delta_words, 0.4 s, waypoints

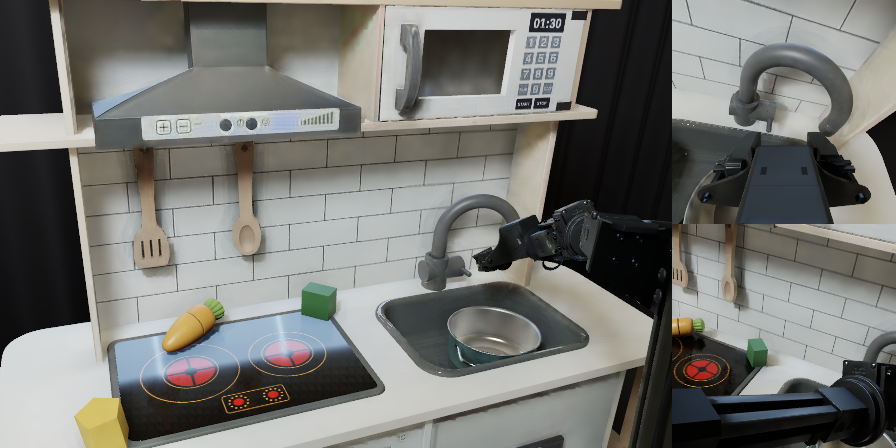R 231 342 750, -24 52 82, 88 -24 41, 44. Camera 480, 1 38 93, 100 -4 0

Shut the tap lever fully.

R left 10 down 23 away 7 tipnear 1 cw 7 tipleft 7 open 1
